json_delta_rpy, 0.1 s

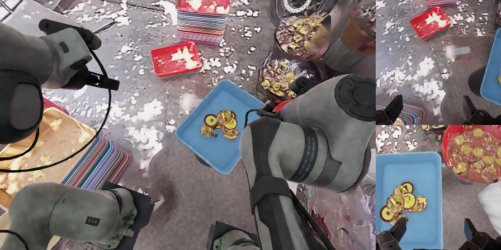R 409 -218 777, 30 -7 -95, -40 -92 -6, 88. L 351 323 868, 48 2 -87, 1 -100 -2, 88. Camera 118 -19 1309, 37 12 -92, 31 -95 0

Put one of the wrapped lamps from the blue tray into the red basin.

{"right": {"position": {"x": 11.8, "y": 18.5, "z": -16.6}, "rotation": {"roll": 0.6, "pitch": 2.2, "yaw": -3.8}, "grip": 1.00}}
